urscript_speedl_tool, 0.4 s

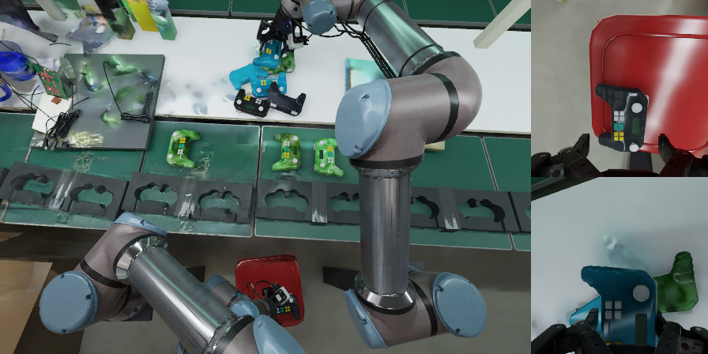R 23 647 713, -34 94 5, 93 35 -10, 72. L 49 986 -178, 36 93 -11, -13 16 98, 88. Camera 757, 0 94 33, 100 0 0

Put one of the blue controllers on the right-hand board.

speedl(in_tool([0.043, 0.200, -0.079, -0.11, 0.09, 0.26]), a=5) # right
rq_move(164) # right
speedl(in_tool([0.000, 0.000, 0.000, 0.00, 0.00, 0.00]), a=5) # left
rq_move(1) # left
